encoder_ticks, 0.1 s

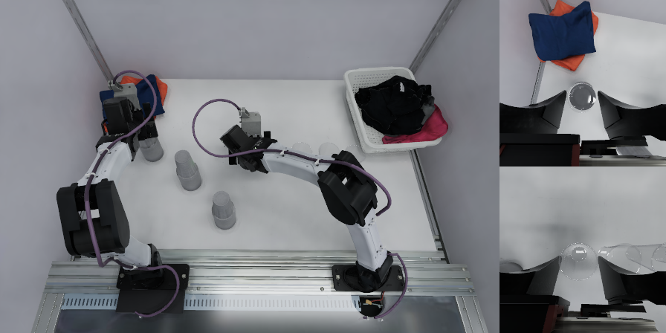R joints 50 123 92 -27 34 38, 376 33 78, 70 -2 -71, 1 -100 4, 82. L joints 10 87 57 -5 -1 0, 423 382 152, 80 14 -58, 17 -98 0, 64. Camera -150 36 951, 48 0 -88, 1 -100 0
2620,3447,3097,1740,2431,2485,82,2160,3042,2700,1995,2041,2045,64

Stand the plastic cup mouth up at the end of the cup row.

2610,3388,3165,1646,2407,2501,84,2160,3050,2697,2000,2041,2045,58
